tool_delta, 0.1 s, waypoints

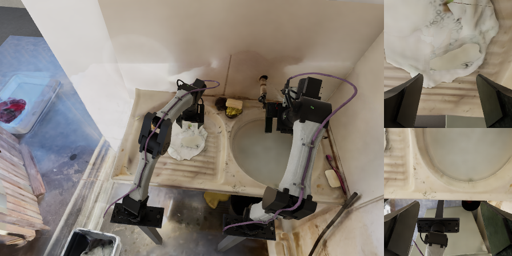R 328 673 430, 6 87 49, 100 -1 -9, 87. L 9 915 609, 0 98 18, 100 0 -5, 77. Camera 998, 2 84 55, 100 -2 0

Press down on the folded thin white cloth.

R500500500 L494503508482497529501
